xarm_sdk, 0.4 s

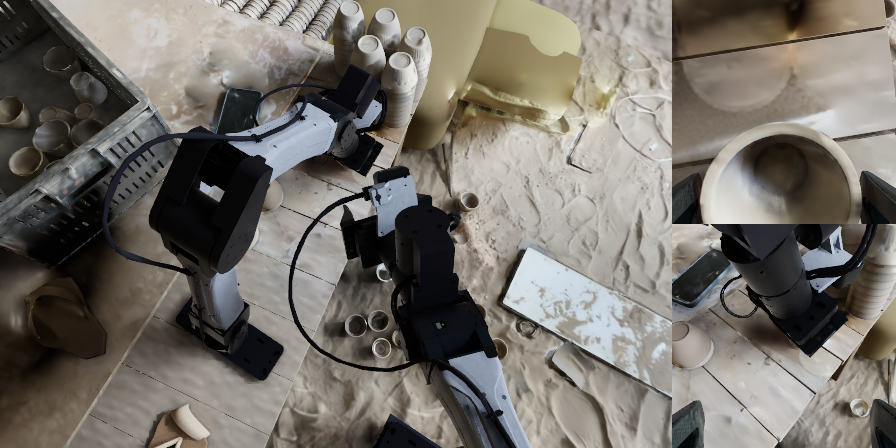R 277 89 199, 55 66 -52, 77 -64 0, 83. L 418 210 33, 37 1 -93, 0 -100 -1, 81. Camera 48 13 785, 28 17 -94, 53 -85 0
right.set_servo_cartesian([277.4, 88.6, 199.3, 179.9, -58.8, 50.2])
right.set_gripper_position(719)
left.set_servo_cartesian([417.9, 209.8, 33.0, -179.2, -21.5, -0.3])
left.set_gripper_position(700)

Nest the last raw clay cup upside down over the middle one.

right.set_servo_cartesian([277.4, 88.6, 199.3, 179.7, -58.8, 50.3])
right.set_gripper_position(721)
left.set_servo_cartesian([418.4, 210.5, 28.8, -179.4, -21.4, -0.3])
left.set_gripper_position(653)
